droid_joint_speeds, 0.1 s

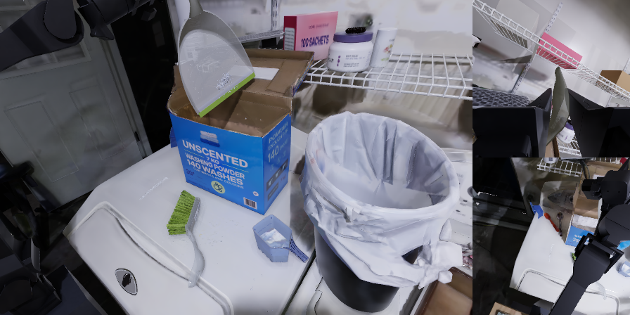R joints -15 95 113 1 -11 -24, 478 -94 550, 95 -5 32, -20 -88 44, 14. Camera 106 -514 487, 63 54 -57, 61 -79 -7

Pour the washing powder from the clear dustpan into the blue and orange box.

[-0.04, 0.11, 0.17, -0.07, 0.15, 0.23, 1.00]
